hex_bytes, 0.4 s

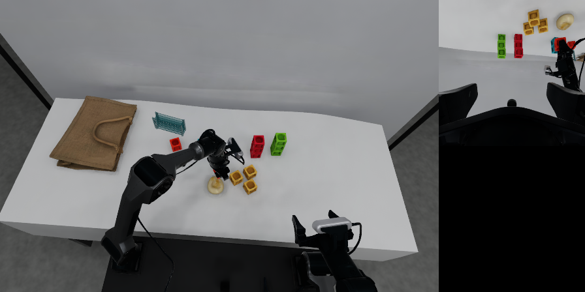R 281 758 207, -12 49 86, -99 -1 -14, 100. L 18 975 456, 11 99 5, -44 1 90, 44. Camera 1101, 1 86 50, 100 -2 0

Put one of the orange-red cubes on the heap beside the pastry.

80080080080080080000071C5889307F57E17CDB83
